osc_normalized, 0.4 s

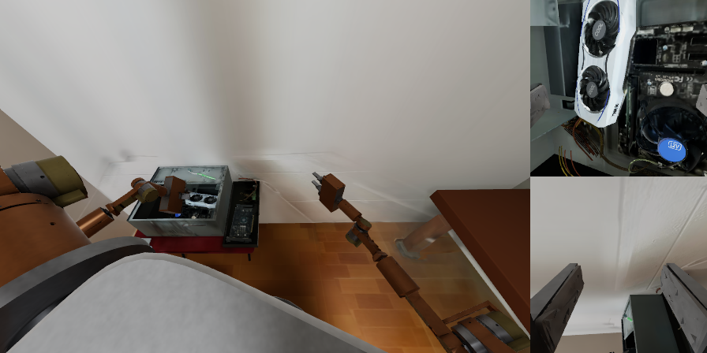R 705 40 277, 64 76 -10, -4 -10 -99, 44. L 427 606 178, 41 -6 -91, -86 -35 -37, 84. Base. Head 23 49. Camera 114 22 919, 60 28 -75, 38 -92 -4

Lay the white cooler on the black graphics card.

[0.000, 0.000, 0.000, 0.000, 0.000, 0.000, -0.05, 0.083, -0.092, -0.066, 0.000, 0.000, 0.000, -1.00, 0.000, 0.000, 0.000, 0.000, 0.000]
